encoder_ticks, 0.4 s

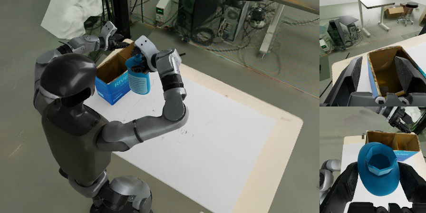R joints -112 -69 70 3 77 46 57, 286 -25 328, 8 78 -63, 99 -11 0, 56. L joints -69 62 -53 26 -75 20 -13, 462 168 210, 84 -40 -37, -43 -90 0, 51. Camera -276 -453 1083, 49 29 -82, 52 -85 0
772,1262,2841,2086,2919,2567,2696,56,1266,2757,1444,2339,1198,2272,1905,51

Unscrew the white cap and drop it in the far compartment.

741,1426,2838,2194,2954,2610,2598,19,1298,2775,1462,2482,1223,2160,1753,51
